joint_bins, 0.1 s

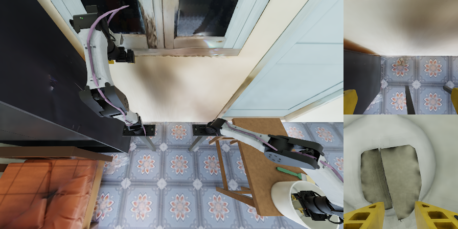R joints -135 146 128 -58 0 -47, -393 -614 81, -19 -17 -97, -98 0 19, 30. L joints 13 77 98 -84 6 11, 274 278 370, 47 0 -88, 2 -100 1, 94. Camera -241 24 770, 45 -1 -89, -1 -100 1

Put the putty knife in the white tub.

128 128 127 128 128 128 81 128 128 128 128 128 128 255
